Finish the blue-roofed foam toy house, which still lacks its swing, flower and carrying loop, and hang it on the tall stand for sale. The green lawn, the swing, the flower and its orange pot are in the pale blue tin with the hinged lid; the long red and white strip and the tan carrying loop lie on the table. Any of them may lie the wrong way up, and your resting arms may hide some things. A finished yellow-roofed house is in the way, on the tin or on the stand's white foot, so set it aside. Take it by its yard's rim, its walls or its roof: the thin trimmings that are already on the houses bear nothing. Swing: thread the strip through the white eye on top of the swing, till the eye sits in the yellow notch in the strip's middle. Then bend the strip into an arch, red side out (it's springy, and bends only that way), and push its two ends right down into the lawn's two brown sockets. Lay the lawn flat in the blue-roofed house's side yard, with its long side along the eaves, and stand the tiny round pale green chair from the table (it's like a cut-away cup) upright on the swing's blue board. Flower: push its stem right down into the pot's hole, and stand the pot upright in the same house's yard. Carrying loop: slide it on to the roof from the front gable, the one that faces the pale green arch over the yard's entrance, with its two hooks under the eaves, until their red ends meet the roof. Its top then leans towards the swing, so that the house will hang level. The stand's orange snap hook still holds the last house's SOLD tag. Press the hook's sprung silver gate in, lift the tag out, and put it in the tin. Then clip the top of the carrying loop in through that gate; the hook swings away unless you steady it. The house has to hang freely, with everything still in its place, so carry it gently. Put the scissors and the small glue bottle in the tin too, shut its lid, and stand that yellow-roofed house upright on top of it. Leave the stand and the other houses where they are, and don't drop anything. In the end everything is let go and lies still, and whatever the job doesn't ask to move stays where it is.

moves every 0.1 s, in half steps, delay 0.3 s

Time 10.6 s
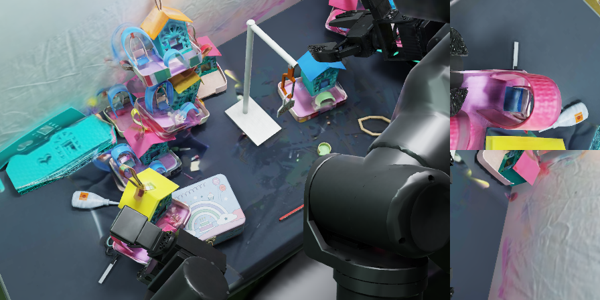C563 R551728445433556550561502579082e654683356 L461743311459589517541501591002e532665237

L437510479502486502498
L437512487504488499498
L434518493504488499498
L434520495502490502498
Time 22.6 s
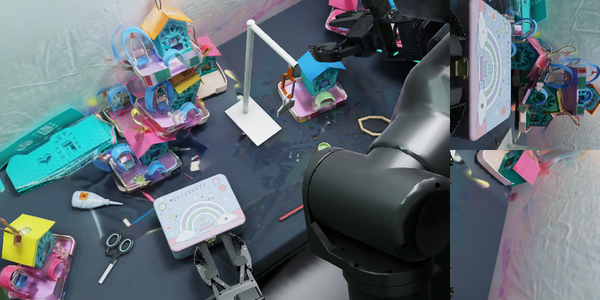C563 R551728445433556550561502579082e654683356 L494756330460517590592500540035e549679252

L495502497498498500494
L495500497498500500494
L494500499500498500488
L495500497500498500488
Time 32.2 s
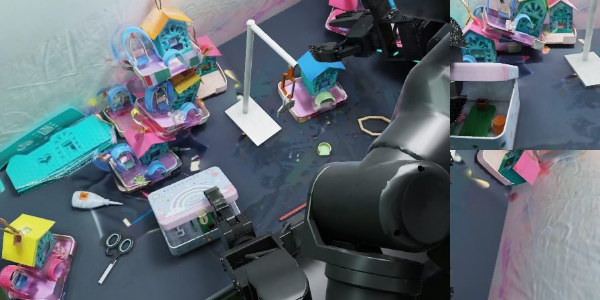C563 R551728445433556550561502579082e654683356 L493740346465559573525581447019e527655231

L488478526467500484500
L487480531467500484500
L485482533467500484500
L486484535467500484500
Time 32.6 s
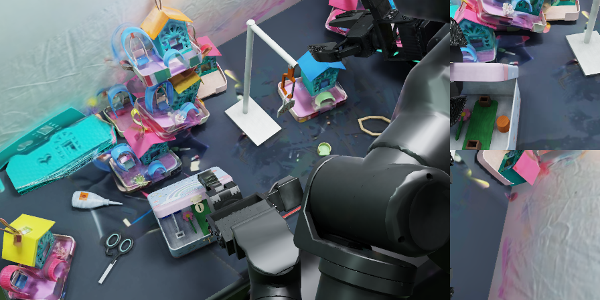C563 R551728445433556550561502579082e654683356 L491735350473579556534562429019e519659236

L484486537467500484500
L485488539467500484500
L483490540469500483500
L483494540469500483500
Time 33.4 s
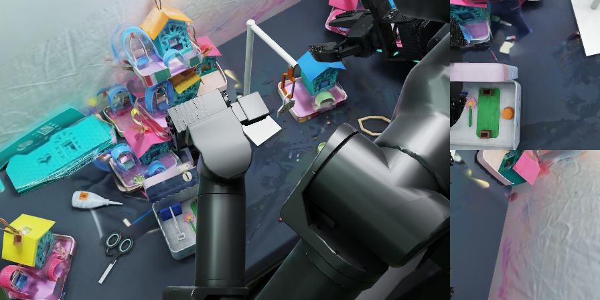C563 R551728445433556550561502579082e654683356 L486731362495599510543511411019e503679272

L485500521478500492500
L490498510487500496500
L491500508489502498500
L495502507487500496500e470470536
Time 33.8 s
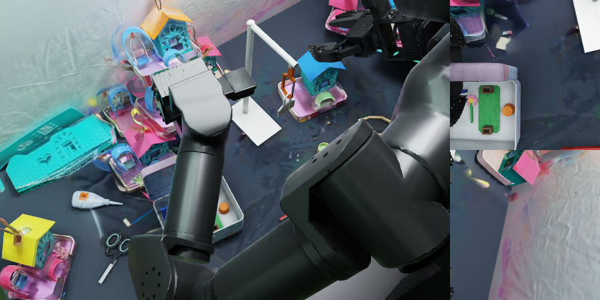C563 R551728445433556550561502579082e654683356 L485731367503600497543496410019e490673286

L495500507487500494500e470468538
L494500509489500496500
L490500512491500497500
L496500511491502495500
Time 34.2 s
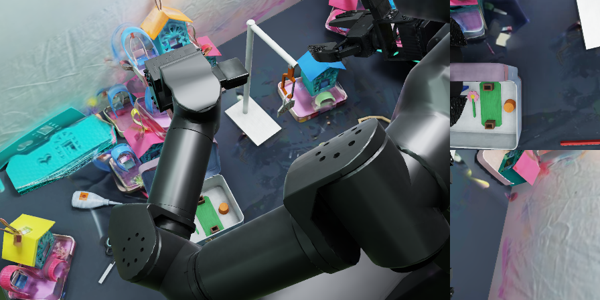C563 R551728445433556550561502579082e654683356 L484732368507599488543486411019e484668293

L495500507491500495500
L497500505494500499500e487482519
Le490486510
L496498503
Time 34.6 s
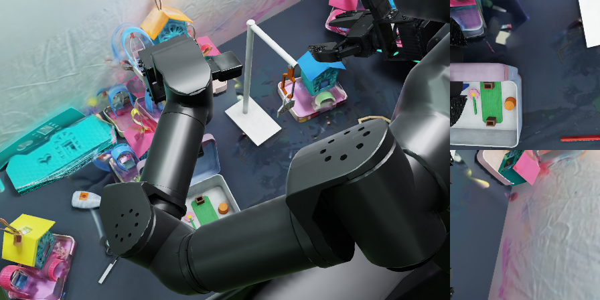C563 R551728445433556550561502579082e654683356 L482732370510598482542480412019e481664299

L494498503
L496500503
hold
hold
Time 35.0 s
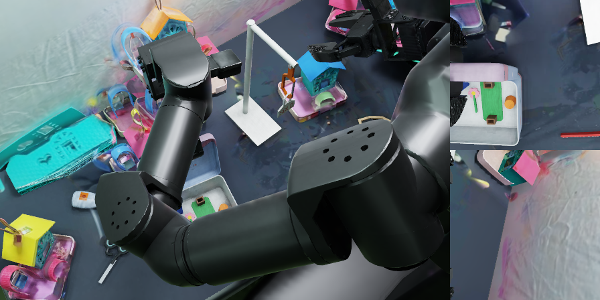C563 R551728445433556550561502579082e654683356 L483732370510597479542477412019e479662301

hold
L498500502502500500521
L498498500500500500521
L500498500500500500517
L500500500500500500508
hold
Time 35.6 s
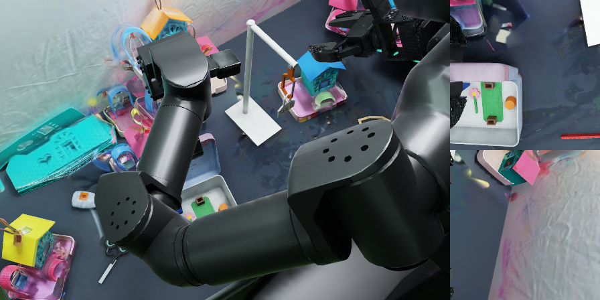C563 R551728445433556550561502579082e654683356 L482732370510597480542477412027e479662301

hold
hold
hold
L499480504
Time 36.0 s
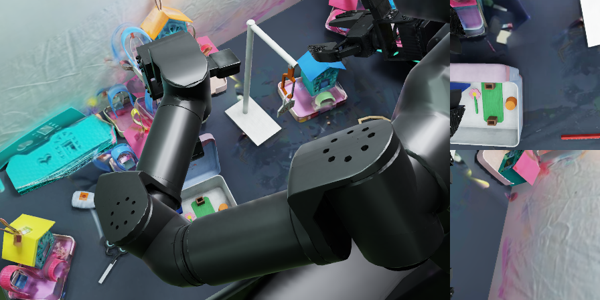C563 R551728445433556550561502579082e654683356 L482732370510597480542478412039e479661301

L497460509
L495448509
L495448507
L496468503
L498486500
L503498493
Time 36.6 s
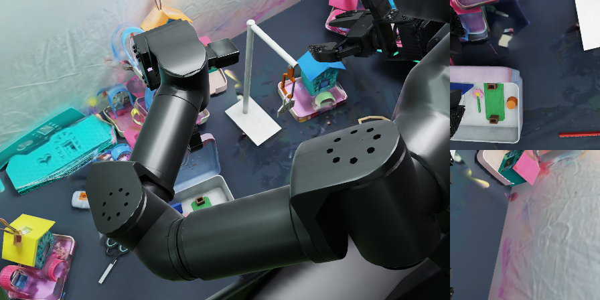C563 R551728445433556550561502579082e654683356 L481725372510598481542478412039e477658302

L503498493
L503498495
L503498495
L503498495
L503500495
L503500495
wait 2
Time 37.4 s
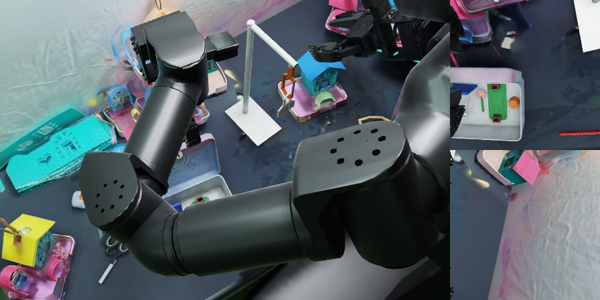C563 R551728445433556550561502579082e654683356 L481722373510598481542478412039e475655303

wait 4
L505484485502514500500
L511470470504528497500
L512464463506534497500
L510462466506534499500e476452455
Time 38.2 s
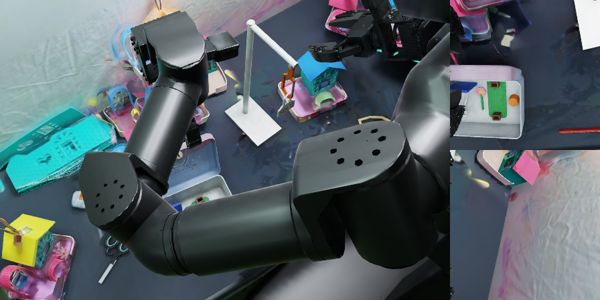C563 R551728445433556550561502579082e654683356 L482722372510597480541478411039e474654302

L510466466506532499500e476446457
L507468468508532499500
L509478470508534499500
L511486472508534499500
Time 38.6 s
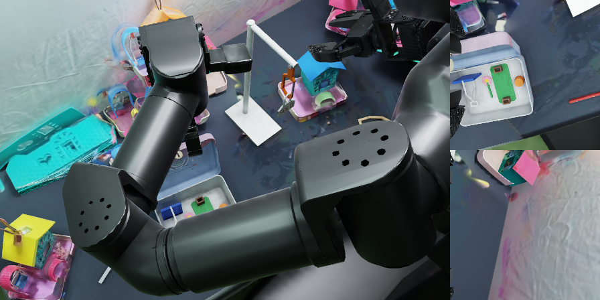C563 R551728445433556550561502579082e654683356 L485715364508598480519479404039e471649294

L512494474508534497500e491462463
L512500474508532497500e494460465
L507508472508532499500
L512516474508534497500
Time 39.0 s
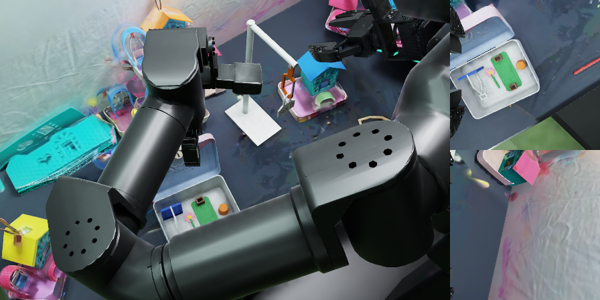C563 R551728445433556550561502579082e654683356 L487712357505598482495482402039e470642285

L512520474508534497500
L514524473506532497500
L514524473506530497500
L515522479505528495500
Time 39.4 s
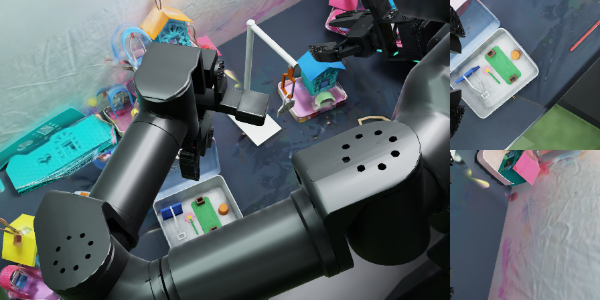C563 R551728445433556550561502579082e654683356 L489713351503599485471486405039e469637279

L511516484506520497500
L508514488504516497500
L508512490504514497500
L507510493504512497500
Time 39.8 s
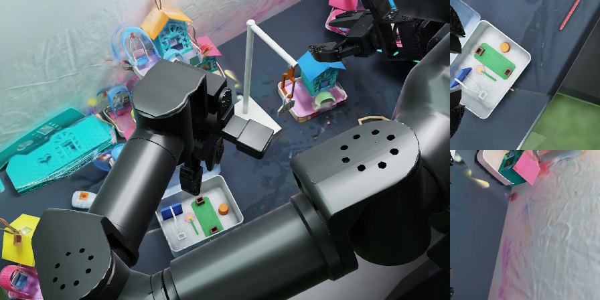C563 R551728445433556550561502579082e654683356 L491717346502599487452489413039e470636274

L505510493504510497500e499488494
L505508495504508497500e499490496
L503506495504508499500
L506508497504508499500
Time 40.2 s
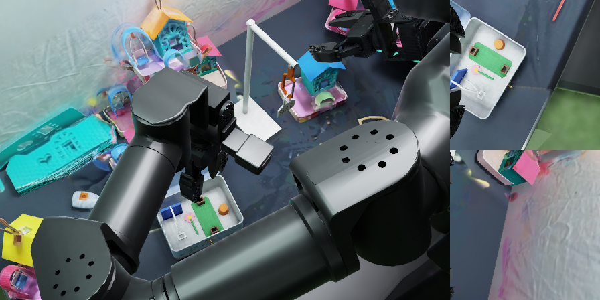C563 R551728445433556550561502579082e654683356 L492719344501599488444491418039e471636272

L508506497504508497500
L506504501
L505502503
L505502503
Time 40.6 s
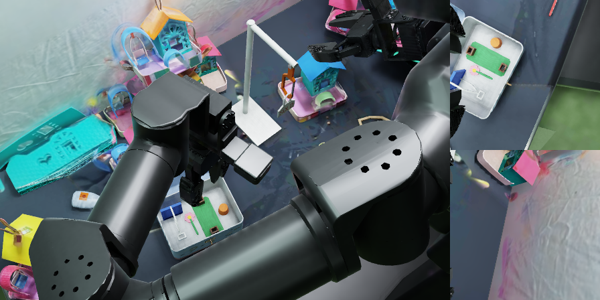C563 R551728445433556550561502579082e654683356 L492721342501599489439492421039e471635272

L505502503
L505502503
L505500503
L505500503
L505500505
L505500505
L505502503
L505502503
L505500503
L505500503
L505500503
L505500505
L505500505
L505500503
L505500503
L505500503
L503500504
L503502504
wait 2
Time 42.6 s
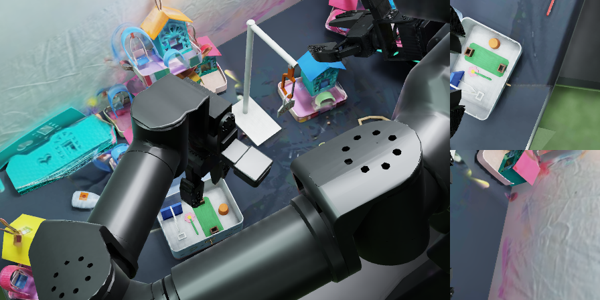C563 R551728445433556550561502579082e654683356 L492721342501599490438493422039e471635271

hold
L506518491502514498500
L511536480504530497500
L510550476504532497500
L506556479504528497500
L505564485502526498500
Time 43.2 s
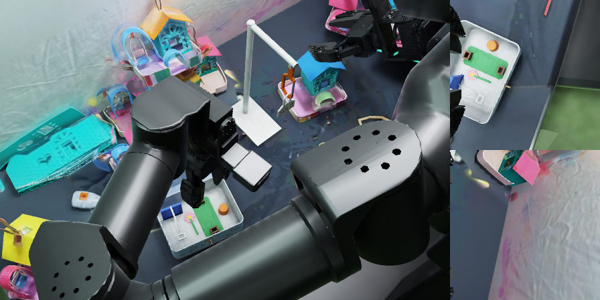C563 R551728445433556550561502579082e654683356 L493723342501600491432495426039e471635271

L504566489502524498500
L503556493502518498500
L503546493500514498500
L503538495500512498500
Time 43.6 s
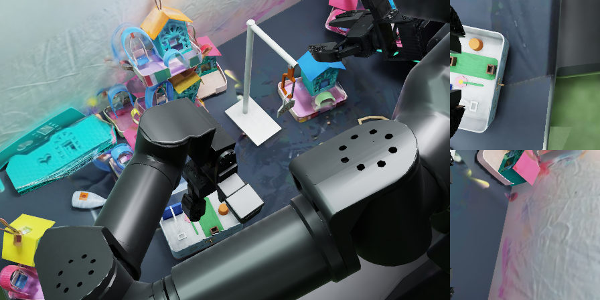C563 R551728445433556550561502579082e654683356 L494735338501600494419498442039e471638272

L503532495502510498500e505520503
L501524496502508500500e506518501
L502520500502506500500
L502516502500506498500
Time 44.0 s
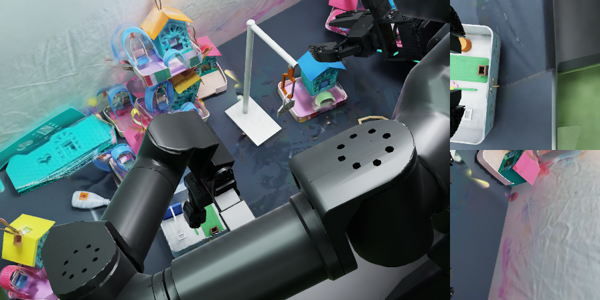C563 R551728445433556550561502579082e654683356 L494744337502600494413499450039e471641275

L500512500
L500510500500504500500
L500510500
L502512498502504500500
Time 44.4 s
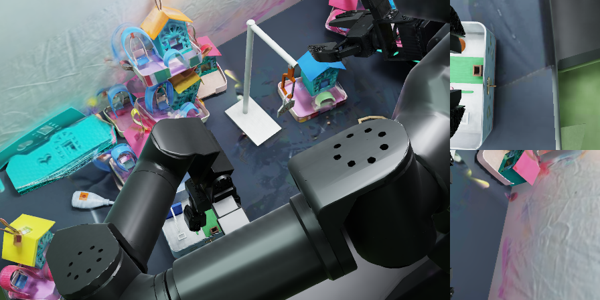C563 R551728445433556550561502579082e654683356 L495748337502600495411500454039e472643275

L502512498
L502508498
hold
hold
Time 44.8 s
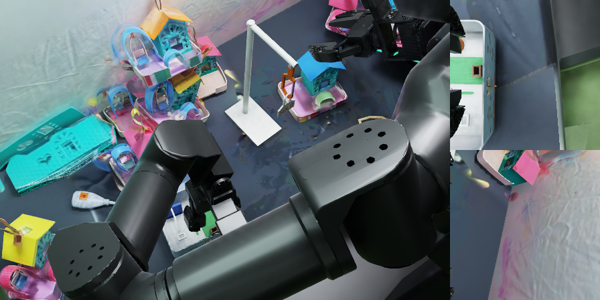C563 R551728445433556550561502579082e654683356 L495750337502600496410500457039e472644276

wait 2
L500516502500500500494
L499534506500500500494
L499540506500500500489
L499538504500500500492
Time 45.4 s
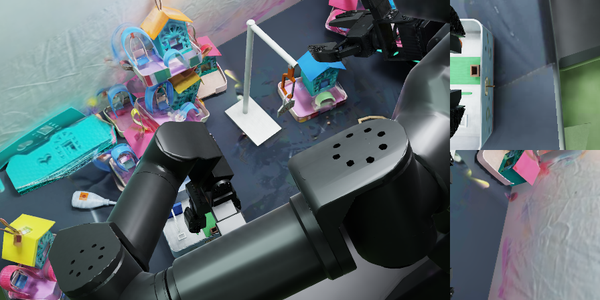C563 R551728445433556550561502579082e654683356 L495751337502600496410500457039e472645276

L500538502498500500494
L502534500
L502524500
L500518500
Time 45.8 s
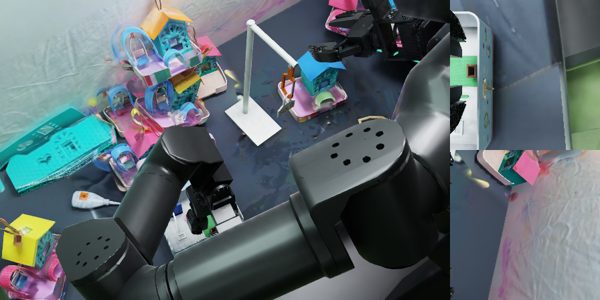C563 R551728445433556550561502579082e654683356 L494759338502600495410500457029e473648279

L500518500
L500516500
L500514498
L500508500
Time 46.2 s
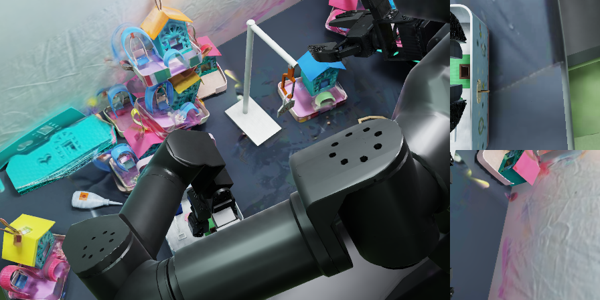C563 R551728445433556550561502579082e654683356 L494764339502600495410500457028e474651281

L502508500
L500510500
L500512500
L500510500
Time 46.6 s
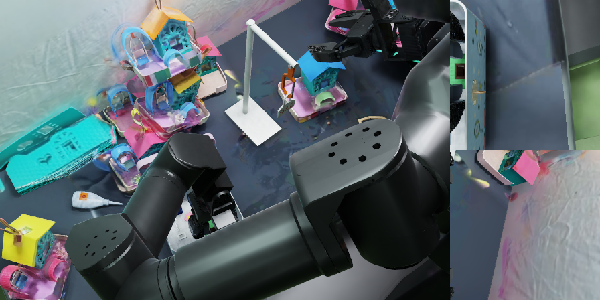C563 R551728445433556550561502579082e654683356 L494765338502600495410500457028e474651282

L500506500
hold
L500500500500500500494
L500500502500500500494
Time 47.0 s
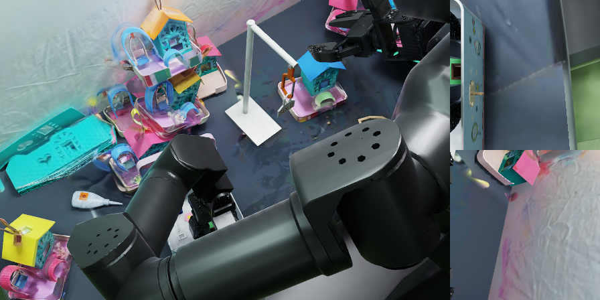C563 R551728445433556550561502579082e654683356 L494767338502600495410500457028e474652282

L500500502500500500488
L500500500500500500488
L500500500500500500488
L500500500500500500490
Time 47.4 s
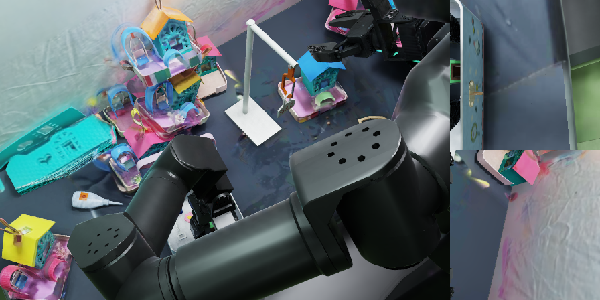C563 R551728445433556550561502579082e654683356 L494768338502600495410500457023e474652283

L500500500500500500494
L500500500500500500494
L500500500500500500494
L500500500500500500504
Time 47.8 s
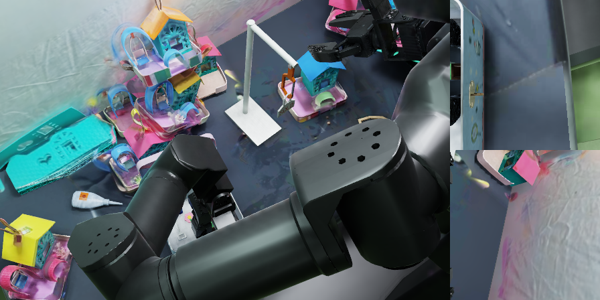C563 R551728445433556550561502579082e654683356 L495768338502600495410500457017e474652283

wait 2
L500478500
L500458500
L492438501
L490426502
L499424504500498502500
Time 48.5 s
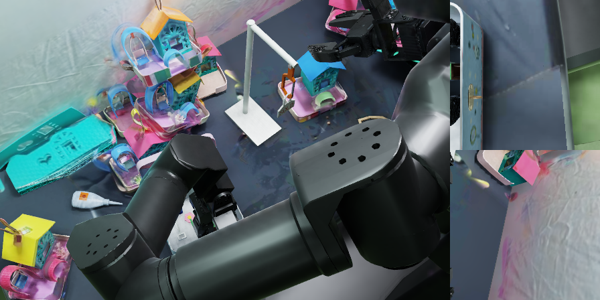C563 R551728445433556550561502579082e654683356 L496765338503600495410501457017e474651282

L505426505
L532448511502492502500
L551468513503488504500
L546486506498492502500
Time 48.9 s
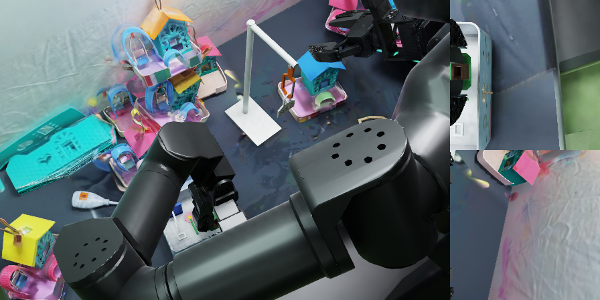C563 R551728445433556550561502579082e654683356 L497752338504600495410501456017e473646278

L548494506498492500500e512526500
L558496508498488500500e516534501
L575496509500488500500
L546496506500492500500
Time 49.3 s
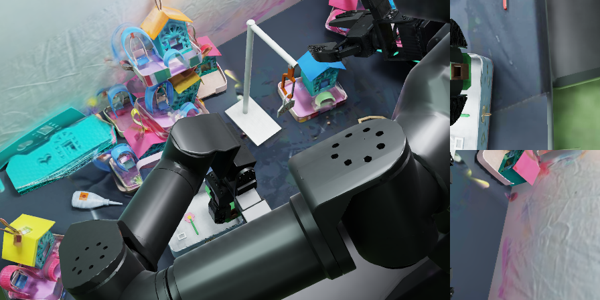C563 R551728445433556550561502579082e654683356 L505746341503600496413501450017e473647277

L544500510500492500500
L551504515498488502500
L568504518498488500500
L561514526498488500500
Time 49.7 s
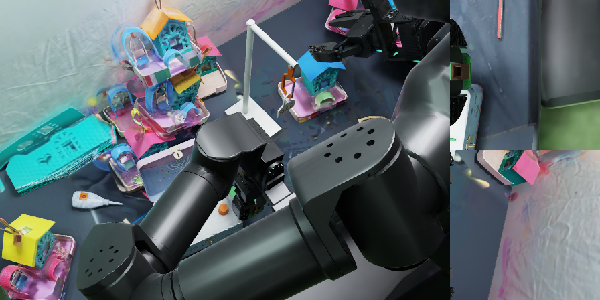C563 R551728445433556550561502579082e654683356 L516746343504600497417501444017e476653278

L555520537498488500500
L549524538498488500500
L546526541498488502500e538552540
L544530541498488502500e542552541
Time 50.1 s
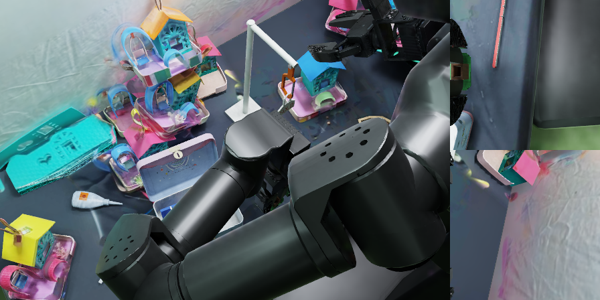C563 R551728445433556550561502579082e654683356 L528747349504600497423501436017e480661284

L546528545498488500500
L523516526498492500500
L523522526498492502500
L524530532498490502500
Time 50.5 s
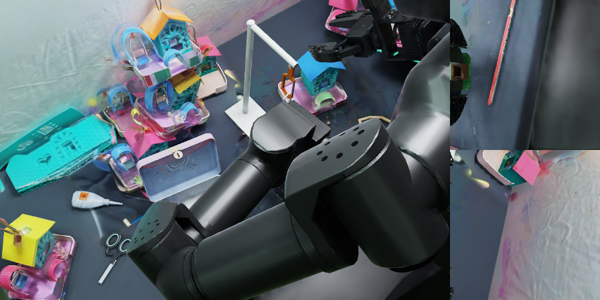C563 R551728445433556550561502579082e654683356 L539753358505600498429502430017e486670292

L534530531498492500500
L520522519498494500500
L512524510
L505526505
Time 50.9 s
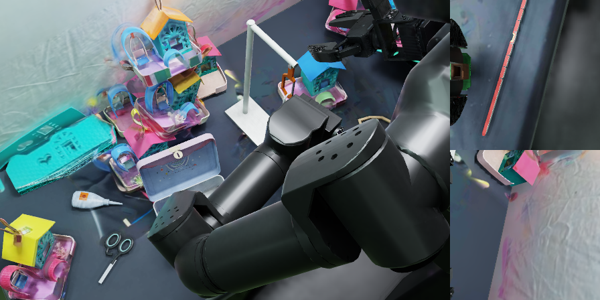C563 R551728445433556550561502579082e654683356 L544758365505600498433501426017e492676299

L502526502
L502522502
L502518502500498500500
L502512502
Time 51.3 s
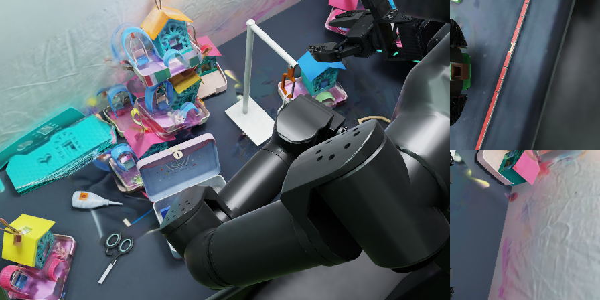C563 R551728445433556550561502579082e654683356 L547763367505600497435501424017e495678302

L500510500
L500510500
L500510500
L500510500
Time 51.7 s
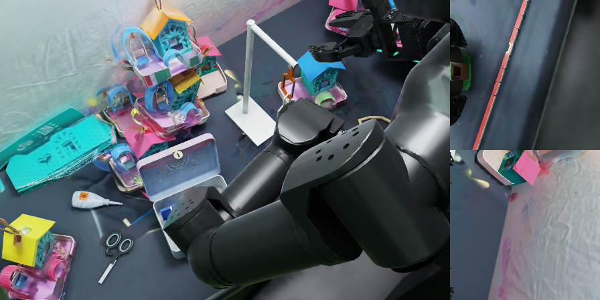C563 R551728445433556550561502579082e654683356 L547766367505600497435501424018e496679302

L500510500
L500506500
hold
hold
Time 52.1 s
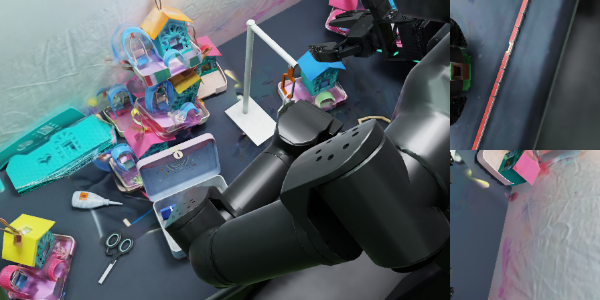C563 R551728445433556550561502579082e654683356 L547768367505600497435501424018e497679302

hold
L500500500500500500514
L500500500500500500512
L500500500500500500510
hold
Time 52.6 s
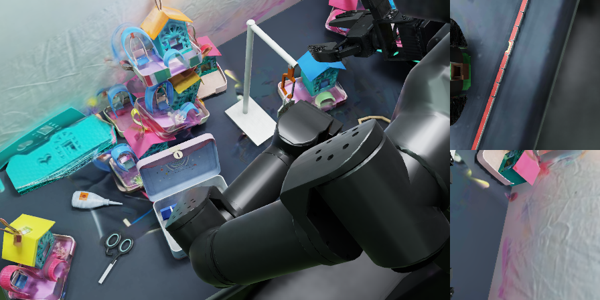C563 R551728445433556550561502579082e654683356 L547768367505600497435501424018e497679303

hold
hold
hold
L500470500
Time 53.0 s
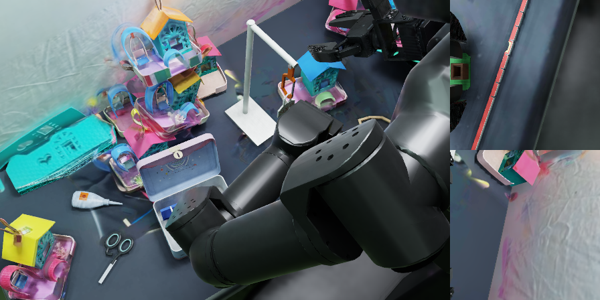C563 R551728445433556550561502579082e654683356 L547768367505600497435501424028e497679302

L498440500
L494424501
L490424502
L494454501
L494482501
L493498497
